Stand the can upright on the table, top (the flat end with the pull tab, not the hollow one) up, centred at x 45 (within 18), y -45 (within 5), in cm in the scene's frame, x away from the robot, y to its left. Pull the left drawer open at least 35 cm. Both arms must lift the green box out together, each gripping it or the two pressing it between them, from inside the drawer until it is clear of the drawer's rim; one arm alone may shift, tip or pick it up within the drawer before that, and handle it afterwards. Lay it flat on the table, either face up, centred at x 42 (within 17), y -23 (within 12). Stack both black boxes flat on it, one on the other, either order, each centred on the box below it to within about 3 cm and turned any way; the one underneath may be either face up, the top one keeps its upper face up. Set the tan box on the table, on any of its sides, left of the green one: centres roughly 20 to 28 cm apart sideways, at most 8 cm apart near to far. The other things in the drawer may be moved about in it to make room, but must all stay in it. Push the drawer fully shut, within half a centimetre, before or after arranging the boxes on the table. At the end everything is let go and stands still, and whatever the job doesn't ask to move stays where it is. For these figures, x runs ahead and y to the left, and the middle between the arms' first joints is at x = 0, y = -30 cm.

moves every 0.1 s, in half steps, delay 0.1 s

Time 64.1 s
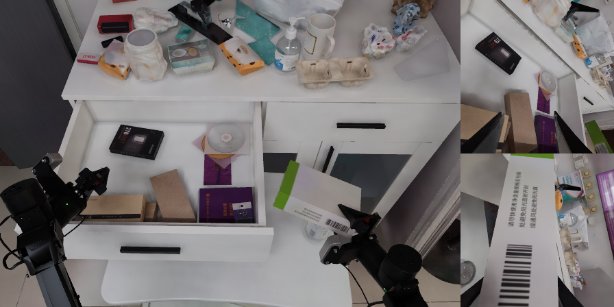C554 R565699345457515589524407528049 L427676361528541587574433508054

R537548431501486504490 L402534495493510568500
R521556429500480500490 L404536492491512568500
R497564428501470496490 L404542490484514567500
R481570430505464493490 L402546491480516565500
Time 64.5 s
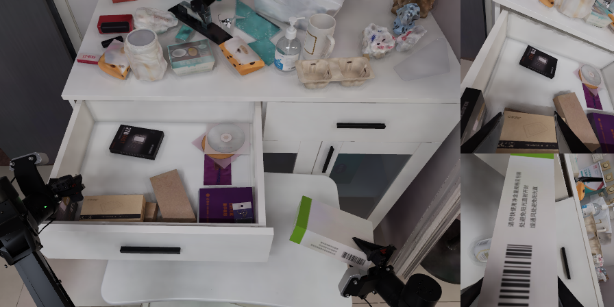C554 R574718331453525585523411539049 L407681361512552584595469505054

R469576450507464493490 L418554489478516551500
R468580468509468491490 L434556488477516539500
R469562498515476492490 L465534492485510522500
R472544518517482494490 L489516493491506511500
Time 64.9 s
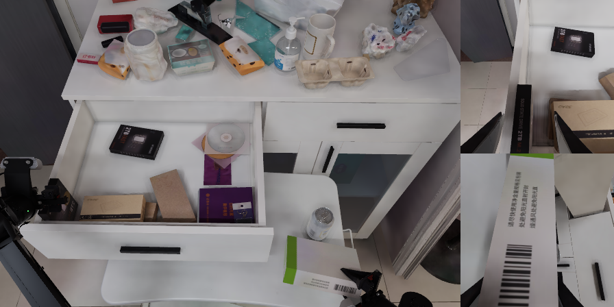C554 R570741321441535573511414550049 L392690360502564577600498499054

R481524521520488497490 L501504494
R492516515518494502490 L503504496
R497512510514498502490 L502504498
R497512506510498503490 L502504498
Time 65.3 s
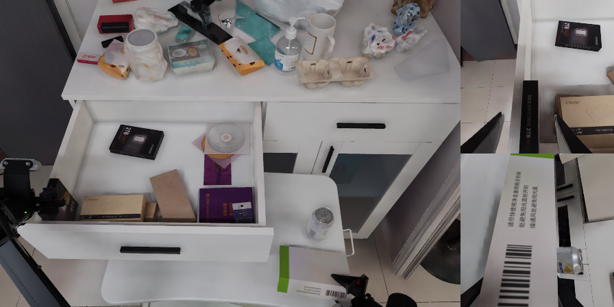C554 R568753322440536571506413549049 L391691359501565576600501498054

R497506504506498503490 L503504496
L504506497
L502506498
L504504497
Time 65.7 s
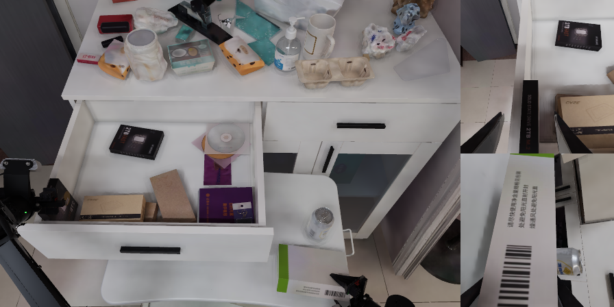C554 R568754323439533572506412546049 L391691359501565576600501498054

L501504496
L501502496
L502502498
L501502496
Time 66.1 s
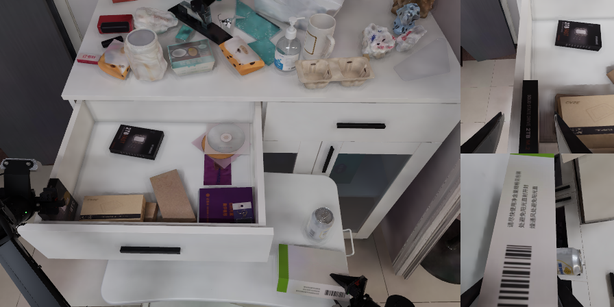C554 R568755323439533572507412546049 L391691359501565576600501498054

L501504496
L501504496
L502504498
L502504498
L501504496
L501504496
L501504496
L502530498498502498500
L502554498
L498548500
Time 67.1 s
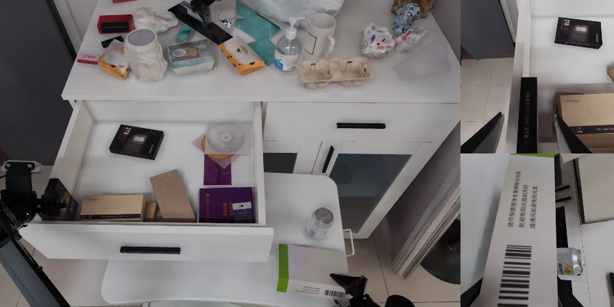C554 R568755323439533572507412546049 L391695359502566575600499498054

L496530503
L498512500503502504460
L502502500502502502460
L504498497502502502461
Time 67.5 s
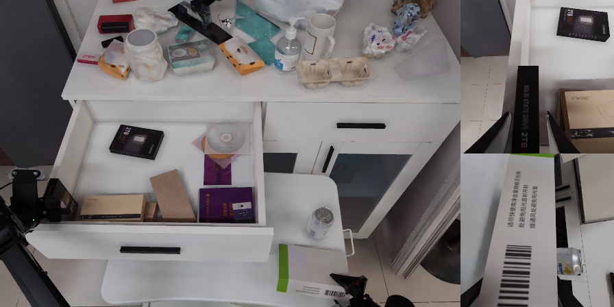C554 R568755323439533572507412546049 L391701359502566575600499498030

L504498497500502502479
L504498497500502500480
L502498498500502500480
R500500500500500498540 L515470504
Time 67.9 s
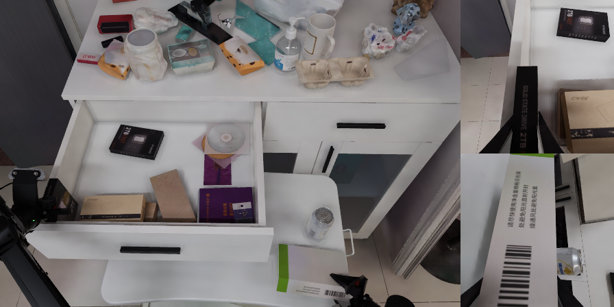C554 R568755323439533572507412546049 L391701359502566575600500498021

R500502500498500498540 L526442511
R502510502495502495532 L542420513508506511490
R506522503491504491512 L554414511513510521490
R508538503486506486500 L575412504517520534490
